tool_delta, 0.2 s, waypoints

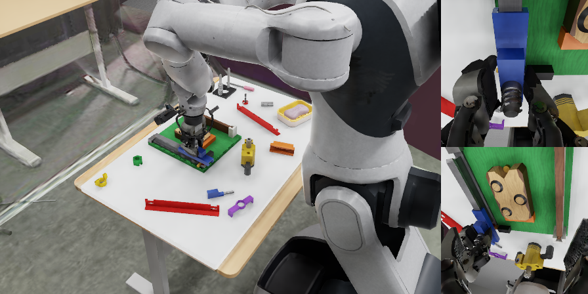R -88 737 1167, -19 94 -27, 72 32 61, 110. L -77 819 974, -1 100 -1, 59 1 81, 24. Camera 883, 0 64 77, 100 0 0

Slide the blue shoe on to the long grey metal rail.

R500500500500500500499 L508500500500501500476
